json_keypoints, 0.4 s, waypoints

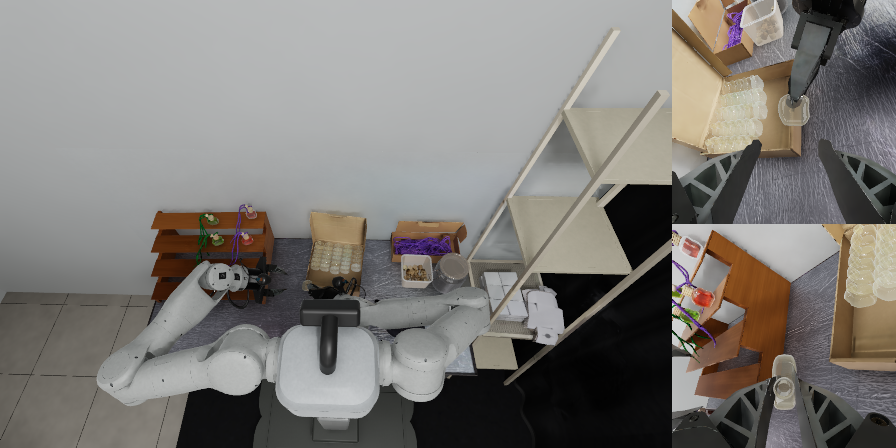R 319 94 143, 56 67 -49, 10 -64 -76, 15. L 314 174 191, 26 -70 -67, -92 3 -38, 51. Camera -170 -35 1308, 54 3 -84, 3 -100 -2
{"right": {"points": [251.9, 14.3, 201.3, 317.5, 105.5, 155.8, 321.1, 83.1, 129.4]}, "left": {"points": [282.9, 257.7, 271.3, 281.1, 174.8, 177.6, 346.6, 173.0, 204.8]}}

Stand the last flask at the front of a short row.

{"right": {"points": [280.4, 23.8, 208.0, 329.0, 126.7, 168.7, 339.7, 115.0, 156.5]}, "left": {"points": [283.2, 258.9, 271.2, 280.9, 175.6, 177.7, 347.4, 174.2, 204.9]}}
